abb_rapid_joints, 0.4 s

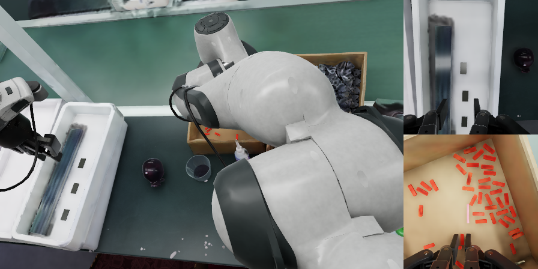R joints 16 48 9 -86 -9 134 -43, 649 -20 25, 0 1 -100, 95 -33 -1, 14. L joints 37 -14 -28 -144 -8 131 18, 436 376 219, 0 0 -100, -5 -100 0, 40. Camera 153 -195 866, 45 28 -85, 13 -96 -25
T_ROB_R: MoveAbsJ [16.1,48.2,9.3,-86.4,-8.5,133.8,-43.5], vmax, fine, tool0;
T_ROB_R: g_MoveTo 14.1;
T_ROB_L: MoveAbsJ [36.7,-14.1,-27.6,-143.8,-8.4,130.7,17.6], vmax, fine, tool0;
T_ROB_L: g_MoveTo 40.1;

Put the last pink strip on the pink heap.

T_ROB_R: MoveAbsJ [16.8,49.1,8.6,-85.1,-9.2,133.4,-42.5], vmax, fine, tool0;
T_ROB_R: g_MoveTo 15.5;
T_ROB_L: g_MoveTo 39.8;
